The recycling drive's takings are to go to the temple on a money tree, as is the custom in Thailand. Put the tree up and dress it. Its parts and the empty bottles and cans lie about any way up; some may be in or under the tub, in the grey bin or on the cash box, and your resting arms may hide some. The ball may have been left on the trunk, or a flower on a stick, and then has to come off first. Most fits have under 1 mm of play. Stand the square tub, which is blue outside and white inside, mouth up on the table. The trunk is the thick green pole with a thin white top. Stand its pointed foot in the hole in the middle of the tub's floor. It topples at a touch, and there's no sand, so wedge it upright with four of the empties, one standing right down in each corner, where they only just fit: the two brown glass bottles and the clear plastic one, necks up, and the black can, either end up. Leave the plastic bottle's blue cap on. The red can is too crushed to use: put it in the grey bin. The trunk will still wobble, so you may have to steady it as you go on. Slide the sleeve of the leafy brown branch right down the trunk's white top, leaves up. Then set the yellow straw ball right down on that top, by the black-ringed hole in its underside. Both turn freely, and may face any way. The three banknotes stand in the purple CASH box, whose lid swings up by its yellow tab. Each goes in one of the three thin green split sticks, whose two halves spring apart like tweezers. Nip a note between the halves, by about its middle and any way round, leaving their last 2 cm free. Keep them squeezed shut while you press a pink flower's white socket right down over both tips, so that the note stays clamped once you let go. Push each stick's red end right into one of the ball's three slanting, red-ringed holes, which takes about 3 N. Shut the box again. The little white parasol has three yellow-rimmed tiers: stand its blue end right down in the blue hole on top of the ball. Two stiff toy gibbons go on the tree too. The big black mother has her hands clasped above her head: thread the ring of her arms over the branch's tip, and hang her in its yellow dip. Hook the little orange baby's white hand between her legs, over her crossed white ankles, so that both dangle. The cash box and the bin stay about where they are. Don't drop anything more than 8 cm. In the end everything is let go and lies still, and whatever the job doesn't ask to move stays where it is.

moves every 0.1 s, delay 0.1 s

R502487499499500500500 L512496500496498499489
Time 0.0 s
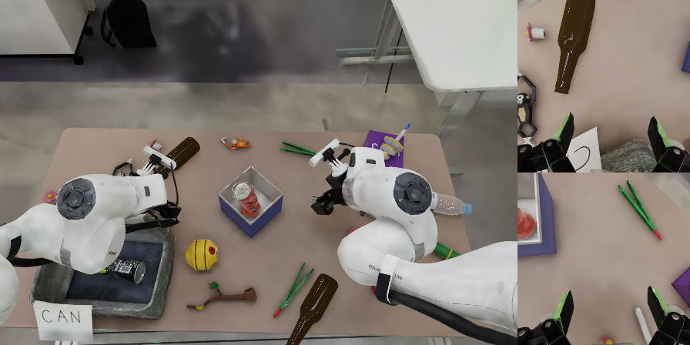C559 R544708363477584549571480567088e603601242 L440715358516587546586511450088e399602237

R505474498498501501500 L524492500492497498489
R508463496497501502500 L535487501489496498490
R509463494497501501500 L534487502489495498500
R508467495497501501500 L531489502489495499500
R505478497 L522492501493497499500
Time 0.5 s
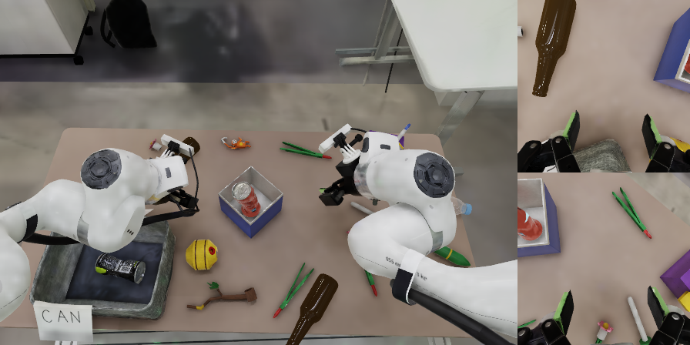C559 R548692361477585546573484567088e609603232 L455710358516593532590500456077e402602241

R508477496497501501500 L522492501493497499500
R510474495496501502500 L526491500491496498500
R512463494496501502500 L536487501488496499500
R508474495 L525490503492497499500
R509481494497501501500 L521492502493496500500
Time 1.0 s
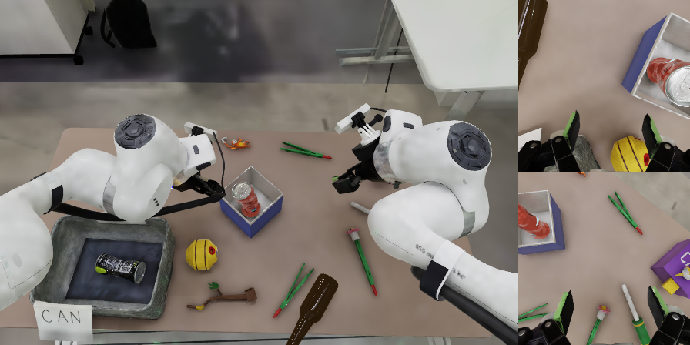C559 R553678359475587542574489566088e613605224 L468705359516597518592492462077e406603248

R513479494496502501500 L525491499491495499500
R518466492495502502500 L536486500488495500500
R512475492497501501500 L524490503492497500500
R513483492497501501500 L517494503494498500500
R518484492495502502500 L518493499494497500500
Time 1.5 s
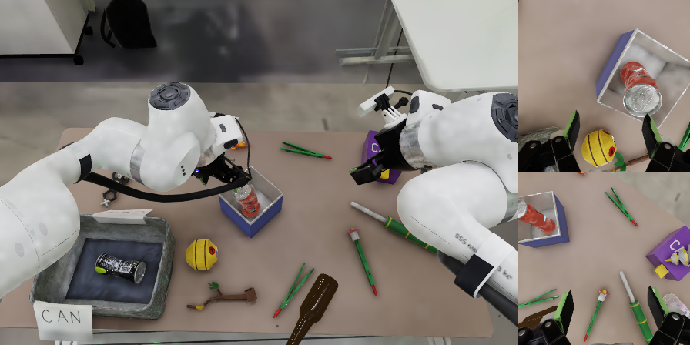C559 R559668356475589538576494564088e616607219 L480701359516598506595486470077e410605257

R526473489494503503500 L526490499492496500500
R517479491496501502500 L518493502495497500500
R516488491496501501500 L509497502496499500500
R521490489494503501500 L506497500497499500500
R529483487493504502500 L509495500497498500500
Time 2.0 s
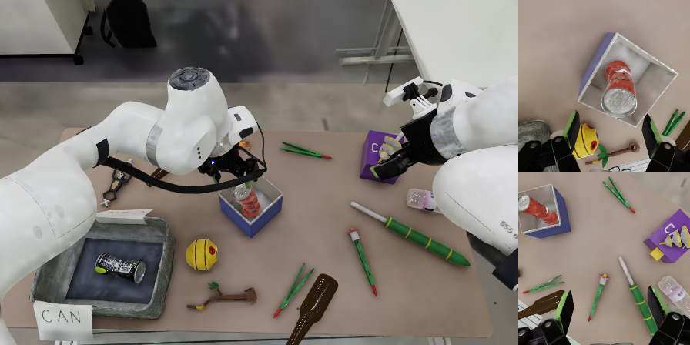C559 R570659352474592530580503561088e618608216 L487698359516599497596484476077e413607263

R520485489495502502500 L508497500
R513494492495501502500 L503499499
R514499494495502501500
R516496494495502501500
R512496494497502501500
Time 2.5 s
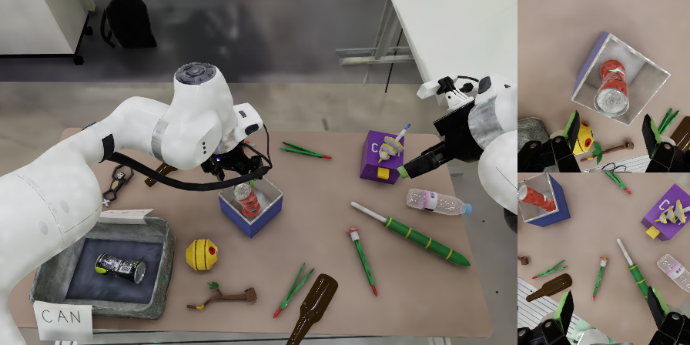C559 R579655347472593523582511556088e619609215 L489698359516599496596484477077e414607264

R508498495497501501500
R508499496
R507497496498501501500
R507497496498501501500
R507498496497501501500
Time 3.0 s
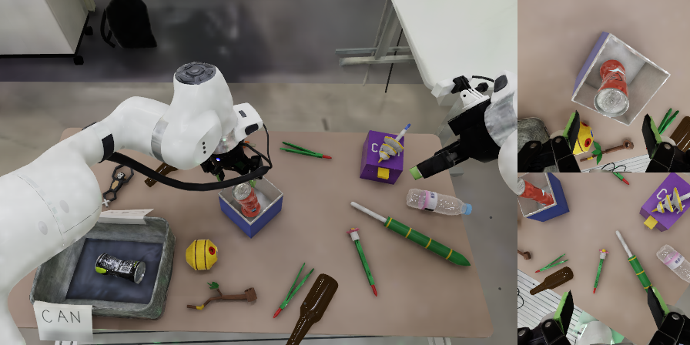C559 R583654345471594519583514554088e619609215 L489698359516599496596483477077e414607264

R507498497
R504499499
hold
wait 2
L502508500
L503516499
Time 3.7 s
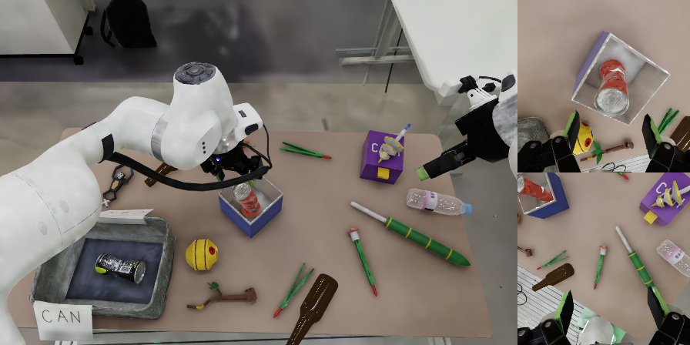C559 R585653344471594518583515554088e619609215 L489698359516599496596483477077e415608264

L505526500
L506529500
L505524500500500499500
L504519500
L503513501
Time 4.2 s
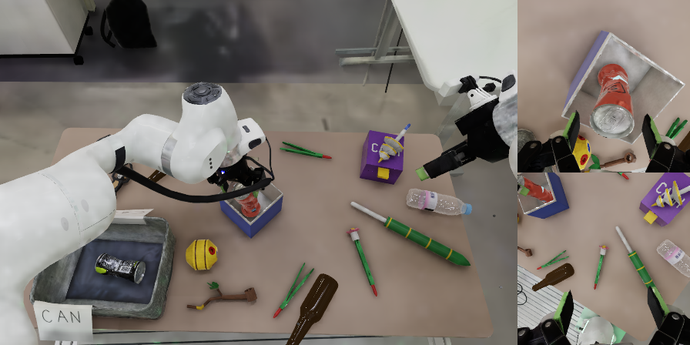C559 R585653344471594518583515554088e619609215 L491710358517599496596483477077e416609267

L503512501
L503507501500501500460
L502503501500501500460
L501500501500500500460
L501501501500500500460
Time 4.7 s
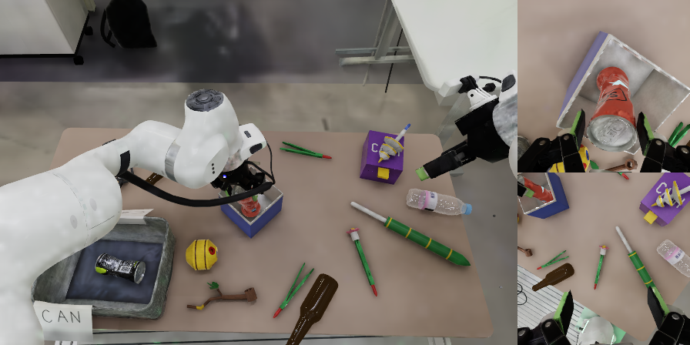C559 R585653344471594518583515554088e619609215 L492713358517598496596483477056e417609268

L501501501500500500460
L500501501500500500460
L500501501500500500460
L500501500500500500460
L500488500
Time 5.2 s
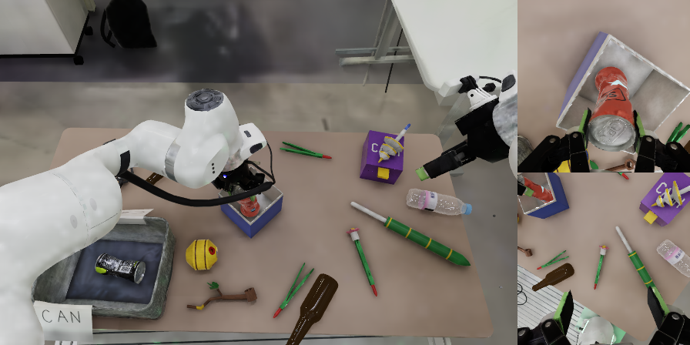C559 R585653344471594518583515554088e619609215 L492713358517598496596483477051e417609268

L500474500
L500458500
L499453499
L496455498500501501490
L493457497
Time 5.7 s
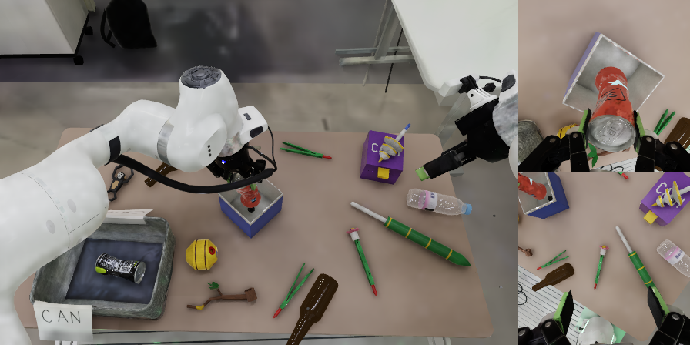C559 R585653344471594518583515554088e619609215 L492695359517598496596482476051e414607263

L483459493500503501490
L475462489500505500490
L469474487500505500490
L470482485500505500490
L471488485500505500490
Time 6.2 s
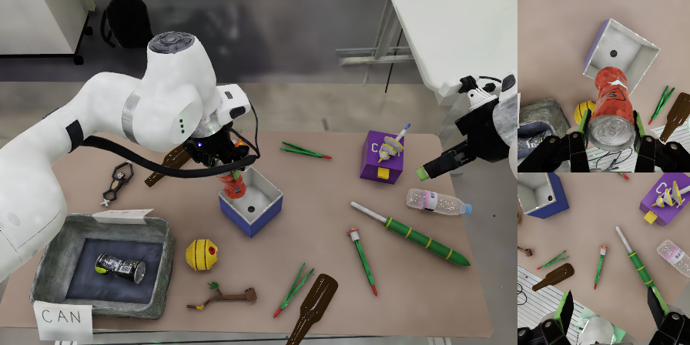C559 R585653344471594518583515554088e619609215 L480679354516599495594483469051e409604255

L470489485500505500490
L466491485500505500490
L466494484500505500490
L480497490
L480498490500502500490
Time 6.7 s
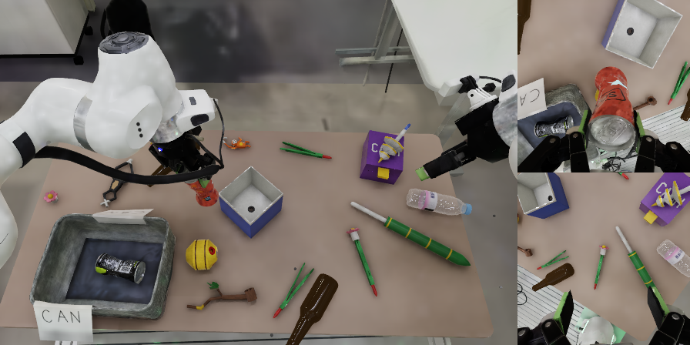C559 R585653344471594518583515554088e619609215 L465675347515599494591484461051e403602244

L475500488500504500490
L464499484500505500490
L476497488
L480501489500503500490
L475506489500504500490
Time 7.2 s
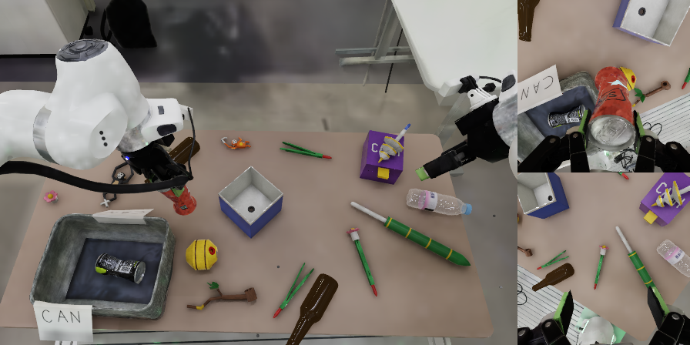C559 R585653344471594518583515554088e619609215 L454675342515599492588483455051e399602235

L463506485500504500490
L476500489
L481504489500503501490
L476510489500505501490
L468512486500505500490
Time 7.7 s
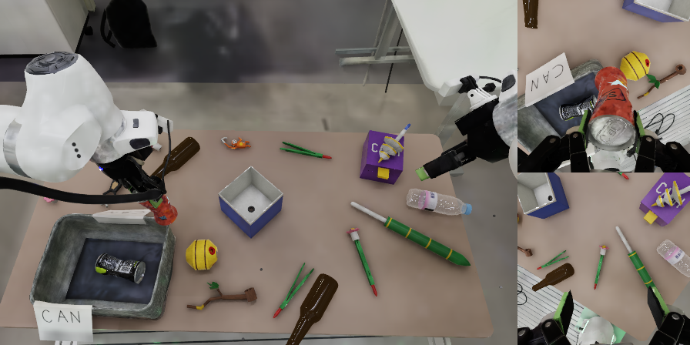C559 R585653344471594518583515554088e619609215 L441678336513599490584483449051e396602229

L478505490501503499490
L486505492501503500490
L487509495501503501490
L485510494
L487507494501502500490
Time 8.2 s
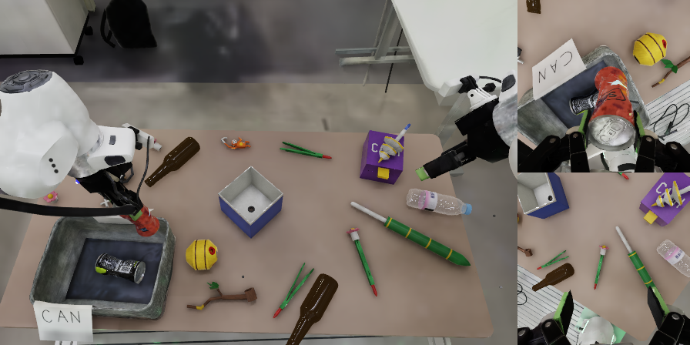C559 R585653344471594518583515554088e619609215 L431682332514599490582483445051e393603224

L491504495
L492504497
L493504497500501500490
L493504496
L493503496500502500490
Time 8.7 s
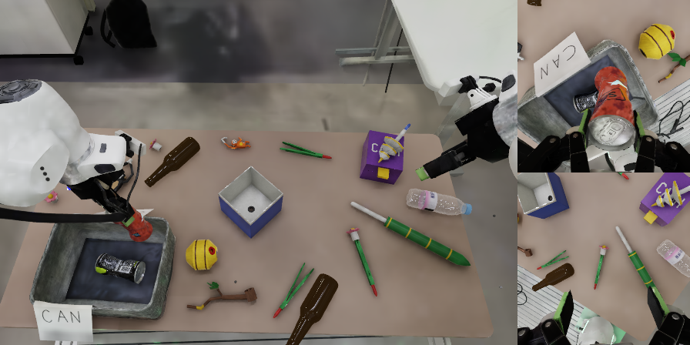C559 R585653344471594518583515554088e619609215 L428685330514598489580483443050e392604222

L493503497
L495501498
L497501499
hold
hold
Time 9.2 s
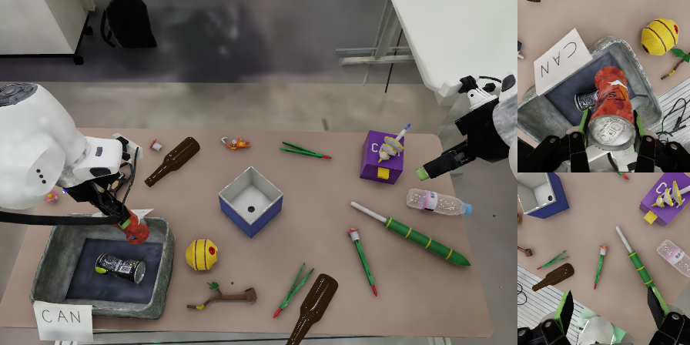C559 R585653344471594518583515554088e619609215 L426685330514598489579482442050e392604221

hold
hold
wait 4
L500508499
L501516499
L501529498
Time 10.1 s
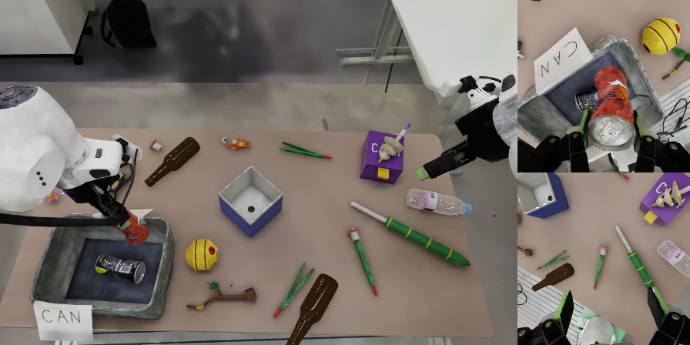C559 R585653344471594518583515554088e619609215 L426688329514599489579483442050e392604221

L502534499
L502523500
L502520501
L502519500
L502524499
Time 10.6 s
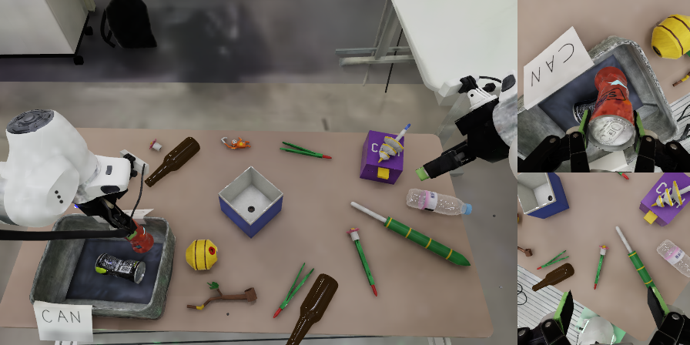C559 R585653344471594518583515554088e619609215 L426701328513599490579483442050e392604223

L502520500
L502513500
L502512500
L502511500
L502508501
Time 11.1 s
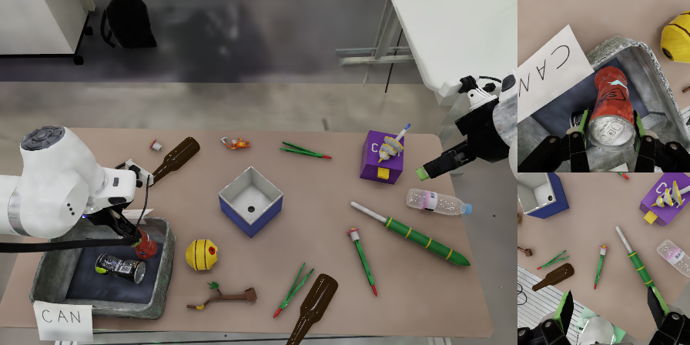C559 R585653344471594518583515554088e619609215 L426710328513599490579483442050e393603225

L502506500
L502507500
L502508500
L502507501
L502504501
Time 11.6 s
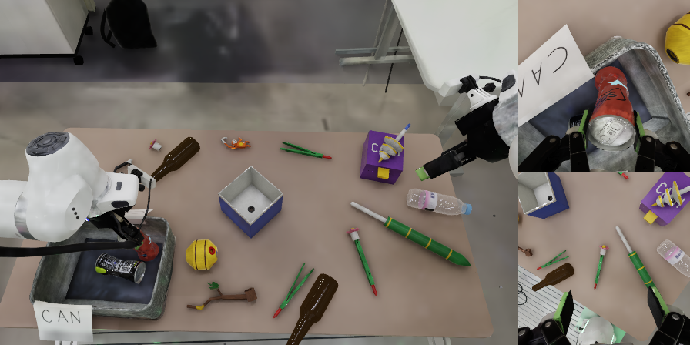C559 R585653344471594518583515554088e619609215 L426713328513599490579483442050e393603226

L501501501
hold
hold
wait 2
R495504495500497498470 L501500500500500500524
R491509491501493497470 L501500500500500500524
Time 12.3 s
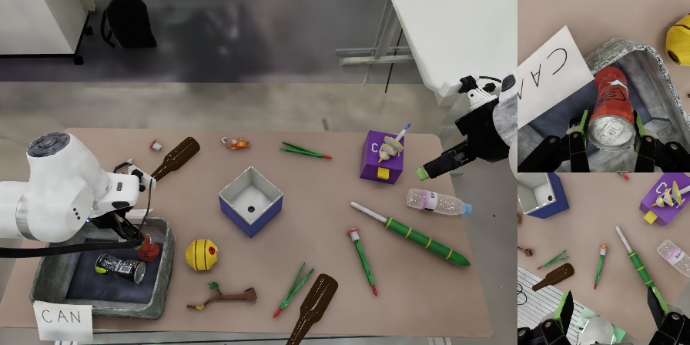C559 R584654344471594518582515555085e619609214 L426713328513599490579483442050e393603227

R485516484501488494472 L501500500500500500524
R482519481502485493482 L500500500500500500517
R480521480502484493491 L500500500500500500509
R480520482502484493500
R482520482501484494500 L499488501
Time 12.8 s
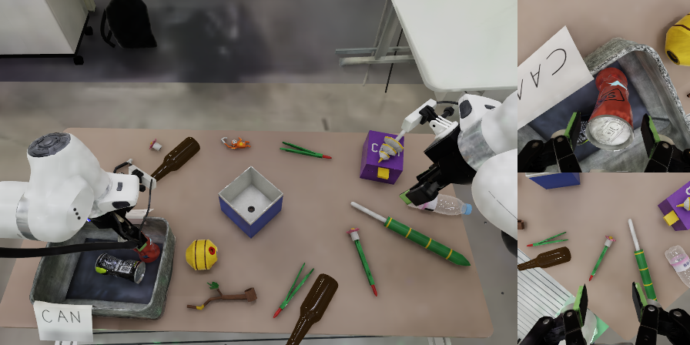C559 R575663334478597513565504576057e622611211 L426713328513599490579483442074e393603226

R481520482501483494500 L498475502
R482519482500484494500 L496464502
R484518483500486494500 L494462501
R488511489501490496500 L495474500
R488513487500489497500 L494492498500504500500
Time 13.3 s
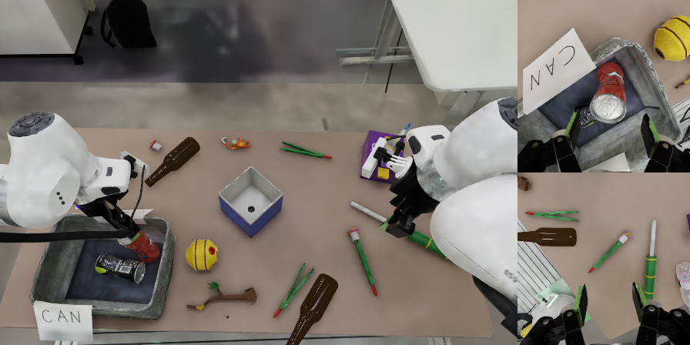C559 R566673325486599508543499590057e625612211 L425698330514598490579483441074e392604223

R485516484500485496500 L492506496501508499500
R479521479499483494500 L488512495503513497500
R479520481500483494500 L485510495504516496500
R481520483499483495500 L484511493504517496500
R481520483499484495500 L485511494504517497500
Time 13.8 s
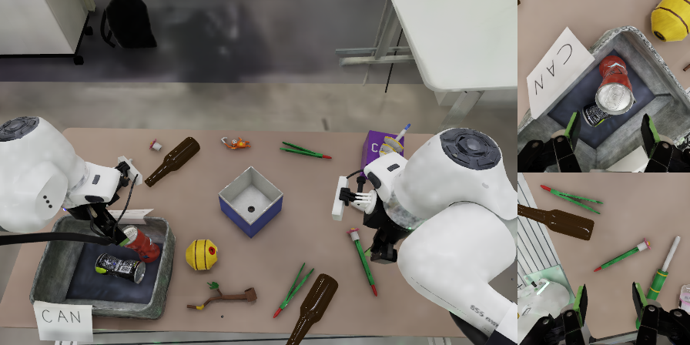C559 R557682315493600503513498599057e627612213 L420703327517598490562482423074e389604220

R480520482498484495500 L486512494505517497500
R480519482498483496500 L486511494505518497500
R480520483498483496500 L485512494504517496500
R480520482498483496500 L485512494504517497500
R479520481497483496500 L485512495505517497500
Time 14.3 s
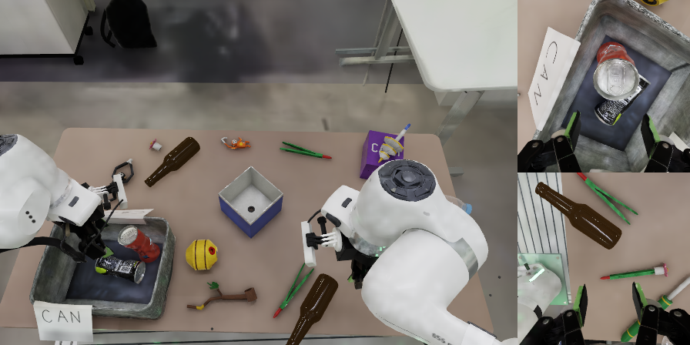C559 R547693305502600498481502598057e626609220 L412709325520598492533485407074e384606217

R479519482496483497500 L486511494505517497500
R479519483496483497500 L485511493505517496500
R479520482497483497500 L485511494505517497500
R479519481496484497500 L486511494505517497500
R479519481495484497500 L486511494505518497500
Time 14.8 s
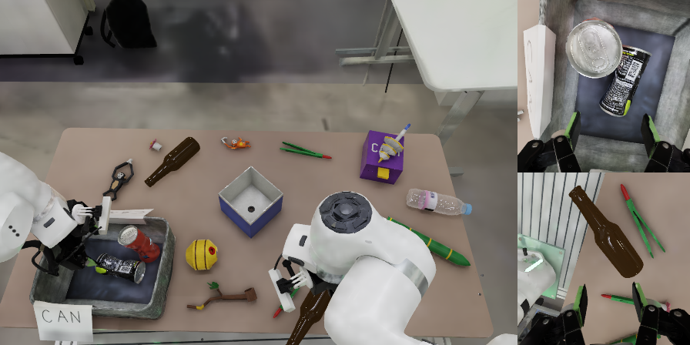C559 R537703295510599493451511587057e621605229 L405715322523597493501493400074e380608214

R479519482495483497500 L487510495505515497500
R478519482495483498500 L488509496504513498500
R487511489497491499500 L495505497503507499500
R489509492497492499500 L498502499501503499500
R489509491497490499500 L499501499501503500500
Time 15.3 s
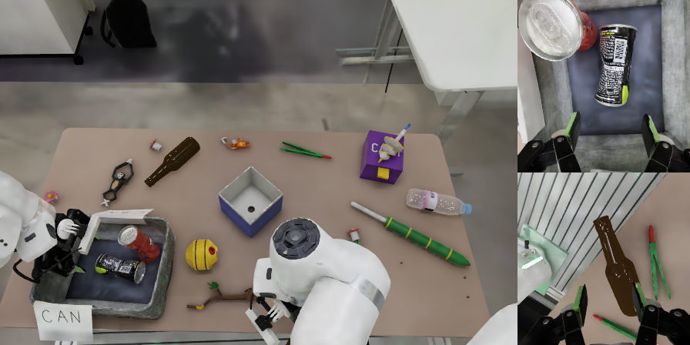C559 R529711287516598489432519571057e613602236 L401718320525597494482499402074e377609212

R486512487497490499500 L497502498501504500500
R491507493499495500500 L497501498
R494504496498496500500
R495504495498495499500
R493506493498495499500
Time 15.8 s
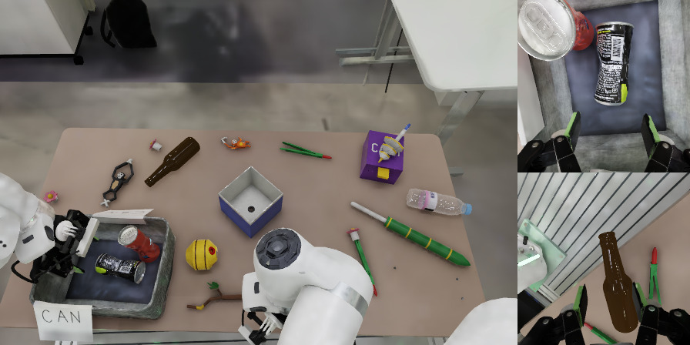C559 R525716283520597486425524561057e609602240 L400719320525597494479500402074e377609212

R493505495499495500500
R495503496499496500500
R495504496499497500500
R494504496499497499500
R494503496499496500500
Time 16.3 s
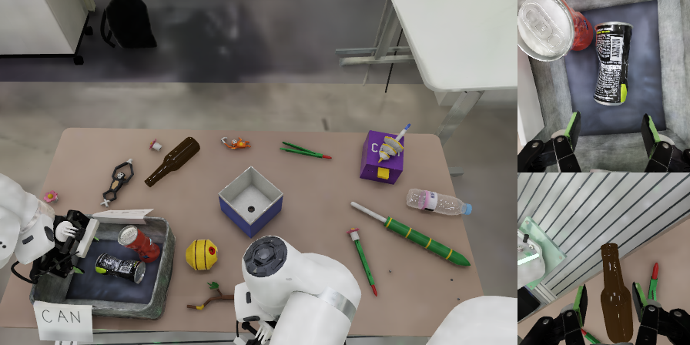C559 R522718280522597486421526555057e605601242 L400719320525597494479500402074e376610212

R496501498
R499500499
hold
hold
R501508500 L502508500
R503516500 L504517500
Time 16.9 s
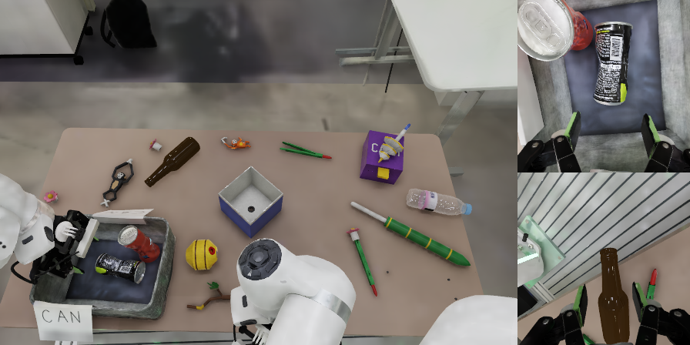C559 R522719280522596486419526553057e603601243 L400719319525597494479500402074e377609213

R505526499 L506526500
R506528499 L507529501
R505523499 L507524501
R504519498 L506520501
R502513498 L504515501
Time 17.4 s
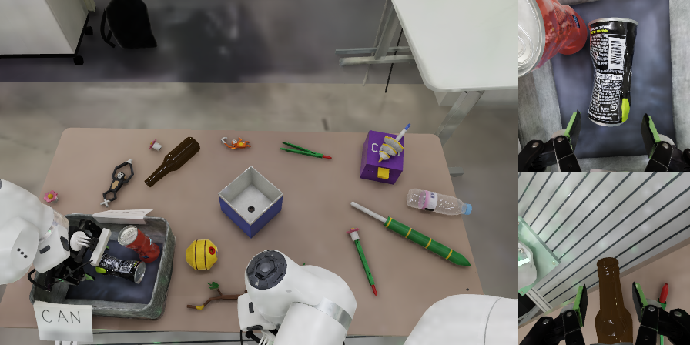C559 R525731279522596485420526553057e600601245 L403731319525597494479499402074e378607219

R501512498 L503512501
R500506499500500500460 L502507501501501499460
R500503500500500500460 L502503501501501499460
R499500500500500500460 L501501501500500499460
R499500500500500500460 L501500501500500499460
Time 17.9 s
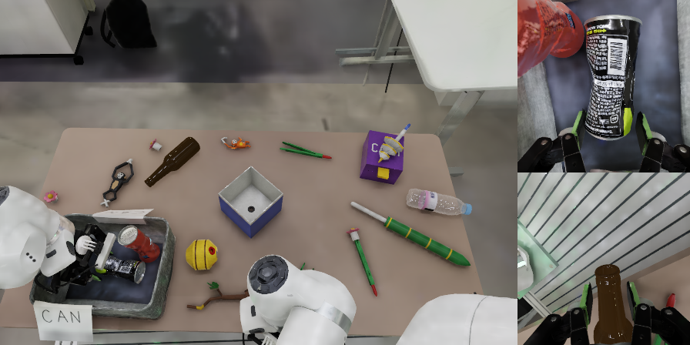C559 R525735279522596485420527553036e599601245 L404735319525597495479500402053e378606223

R499500500500500500464 L501500501500500500460
R499500500500500500469 L501500501500500500460
R499500500500500500469 L501500501500500500460
R499500500500500500469 L500500501500500500460
L500487501
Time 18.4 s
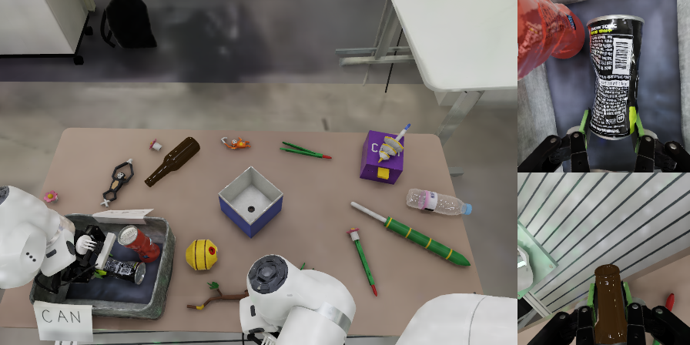C559 R525735279522596485420527553032e599601246 L404735319525597495478500402049e378607221

L500473501
L500461498
L498461496499499500490
L498472496
L499472495498497500490
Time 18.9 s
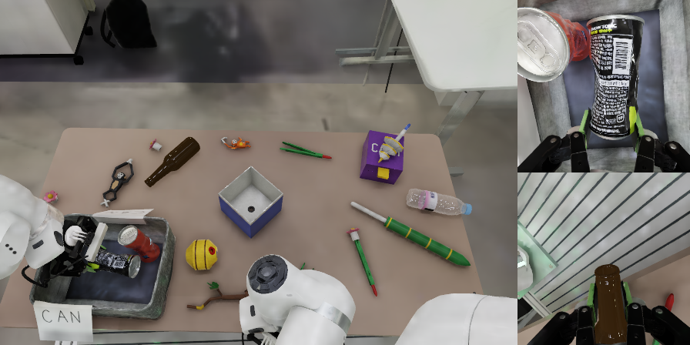C559 R525735279522596485420527553032e599601246 L404719319526596494479500402049e376610211

L500469492497494499490
L500465490497494498490
L500466488496493497490
L502468487495491497490
L503467486494491497490
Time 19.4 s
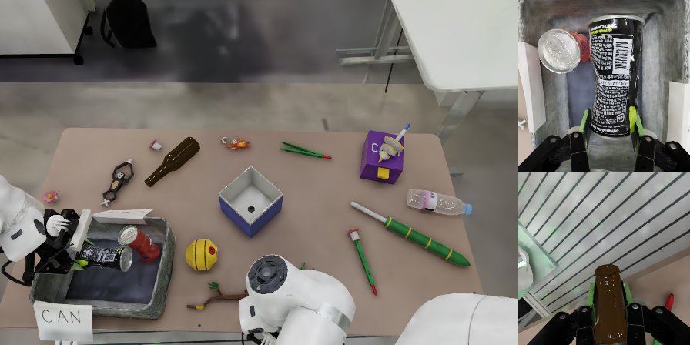C559 R525735279522596485420527553032e598601246 L405703314531595492492494401049e375614202

L503466485494490497490
L503467486493489496490
L503470487494490496490
L504470487493490497490
L506468487492488497490
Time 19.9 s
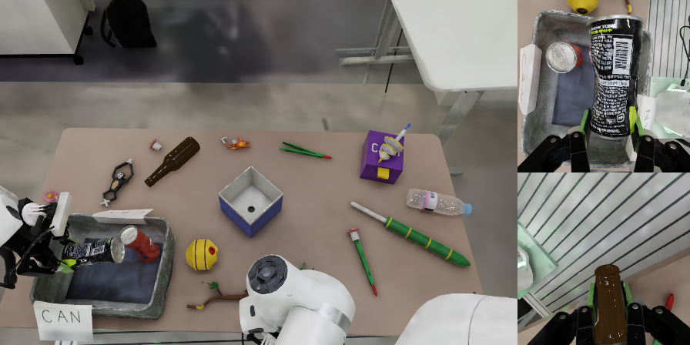C559 R525735279522596485420527553032e598601246 L407687308540591488510482402049e376617197

L506472490493491497490
L506472491493490497490
L509472490491488497490
L507476492493492498490
L508476493492491498490
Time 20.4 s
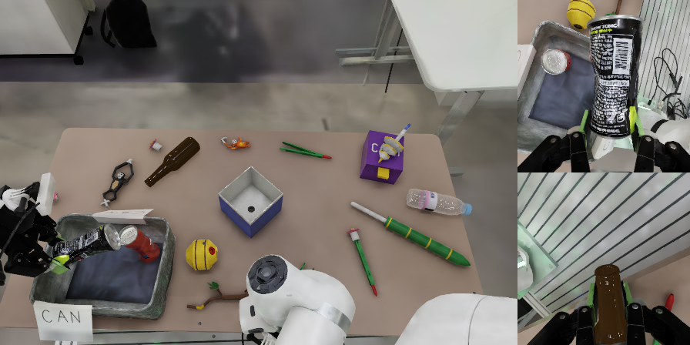C559 R525735279522596485420527553032e598601246 L411673303547587484525469408049e378617195

L511474493489487497490
L509479495493492497490
L508481496493493498490
L513479496489488498490
L518472497486487497490
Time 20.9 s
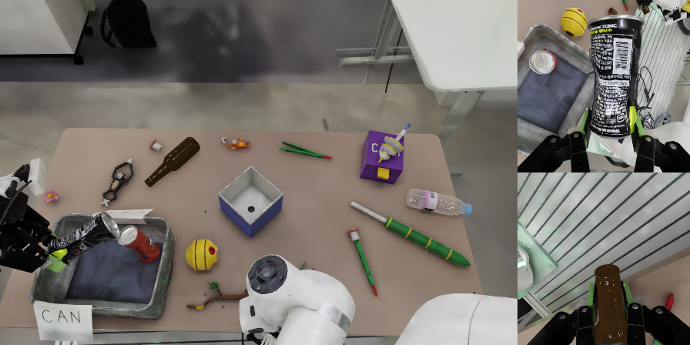C559 R525735279522596485420527553032e598601246 L416662301555581480539454420049e380616197

L517472498486488498490
L519478501486488498490
L520480503486488498490
L522482504485489499490
L522484506485489499490
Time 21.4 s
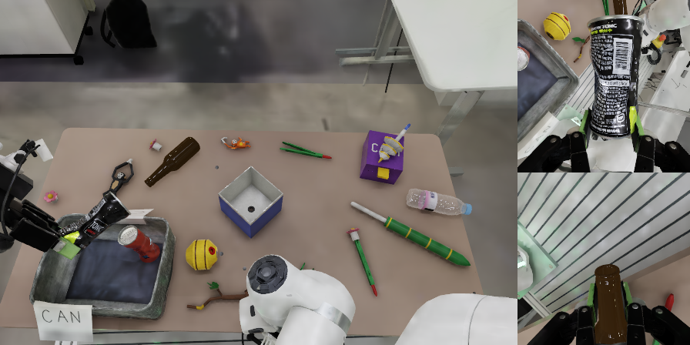C559 R525735279522596485420527553032e598601246 L427649301565571473553432449049e384611204

L524487508484489500490
L525488509484490500490
L525491511484491500490
L525493514484491501490
L526496515483491501490
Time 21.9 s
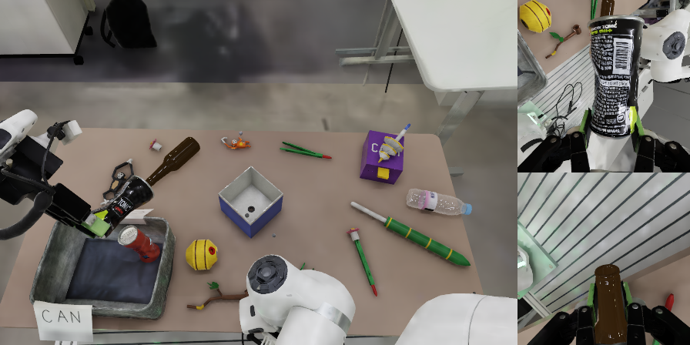C559 R525735279522596485420527553032e598601246 L441644307571562466559422481049e388606214

L527497516483492502490
L528501518483492502490
L528503520483493503490
L527505521484494503490
L527506522484494504490
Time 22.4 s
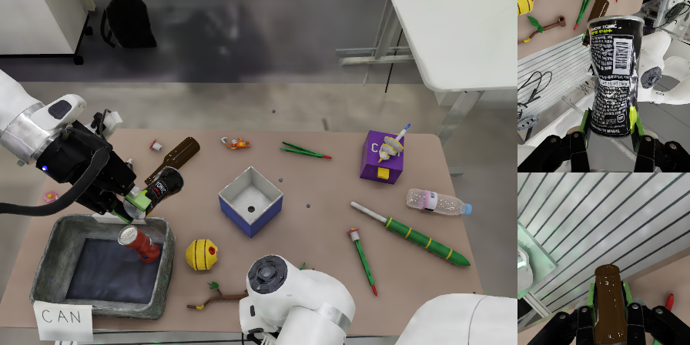C559 R525735279522596485420527553032e598601246 L455646317574552457563423515049e392603229

L517503514490496503490
L516504514491497503490
L518506517488496504490
L519508517489497502490
L520511518489498503490
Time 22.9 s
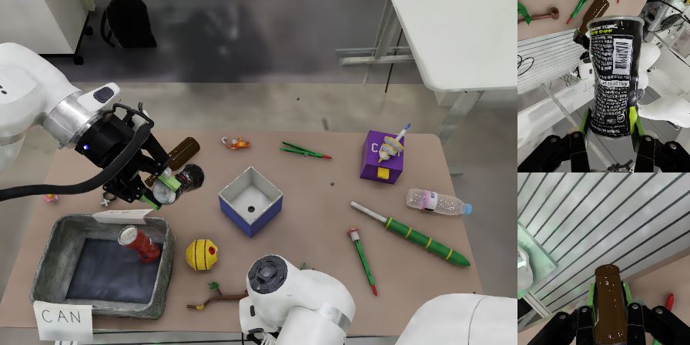C559 R525735279522596485420527553032e598601246 L466650326574546452565432535049e397602243

L517508518488496505490
L518507517490497504490
L519512519489498503490
L518512521488497504490
L517511520489498504490
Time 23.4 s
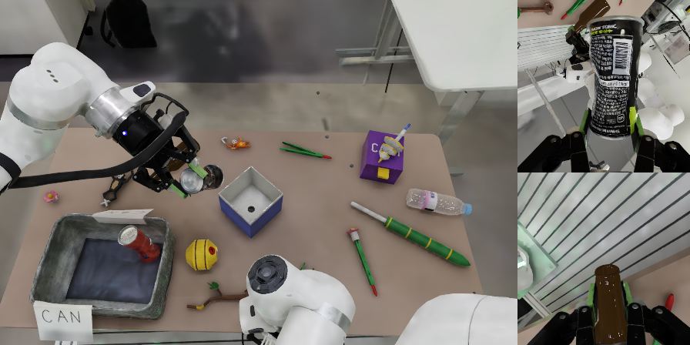C559 R525735279522596485420527553032e598601246 L474655334575541448566445551049e401604257

L518513521489499505490
L517513521488498505490
L517514522489498505490
L518516522489499505490
L517515522489499505490
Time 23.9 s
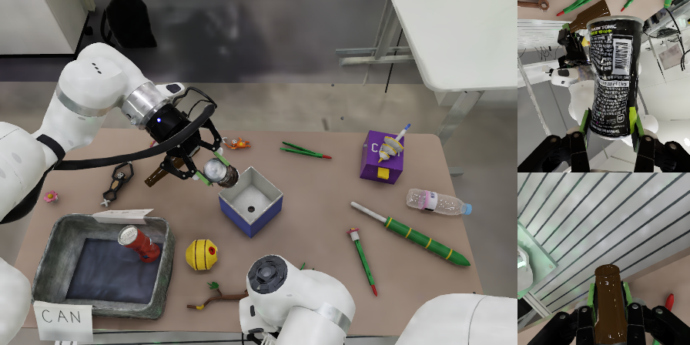C559 R525735279522596485420527553032e598601246 L484665346573536442568465564049e408612276

L517515523489499505490
L516517524489499505490
L516516524489499506490
L515515523490499505490
L509509515494500503490
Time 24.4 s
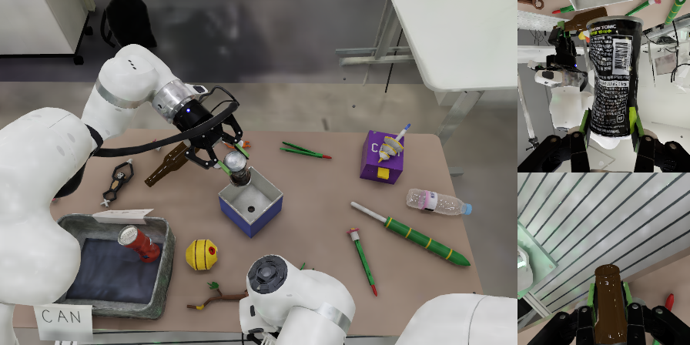C559 R525735279522596485420527553032e598601246 L492674357572531437569483571049e413622290

L506507512495500503490
L505506511495499503490
L507508512494500502490
L506507510495500502490
L503503508497500502490
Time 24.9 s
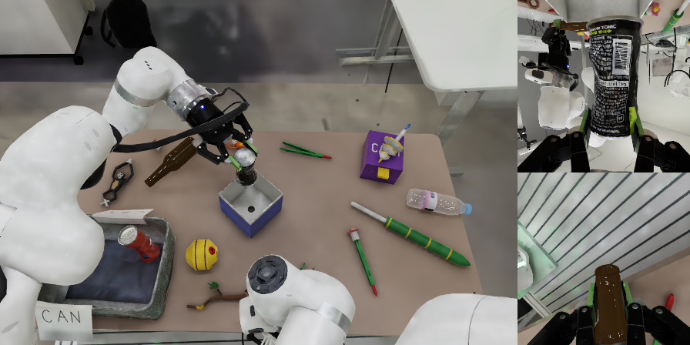C559 R525735279522596485420527553032e598601246 L497680364571527435569495572049e416632299

L502501506498500502490
L502502505497500501490
L503503506
L502502505498500501490
L501501505498500502490
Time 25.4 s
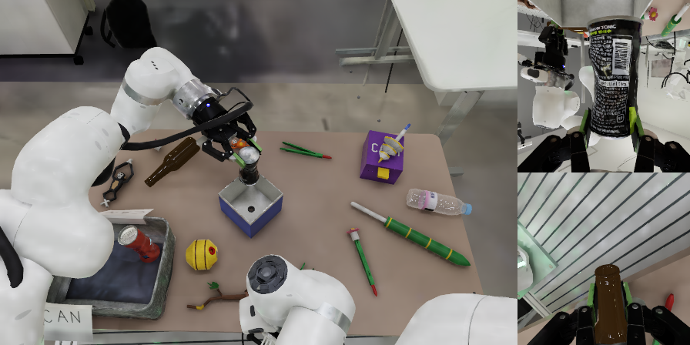C559 R525735279522596485420527553032e598601246 L499682367571526434568499573049e417637303

L501501503
hold
L498498500
L498497500
L498497500
